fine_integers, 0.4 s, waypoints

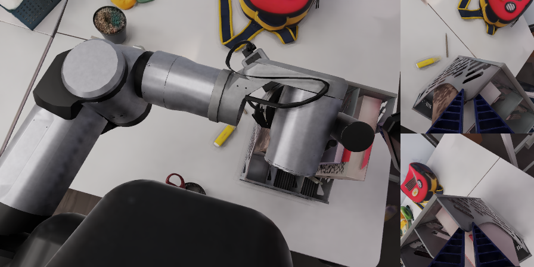R 399 -354 329, 63 -1 -77, -60 -64 -48, 14. L 405 -132 337, 50 0 -87, 67 -64 38, 17. Camera 141 -26 929, 23 6 -97, 26 -96 0
39926,-35448,32896,-24688,11541,-8854,1400,40522,-13156,33658,25762,12044,6835,1665

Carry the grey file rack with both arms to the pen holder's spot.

41491,-35440,31315,-24590,11136,-8872,0,41792,-13147,31542,25732,12085,6954,0
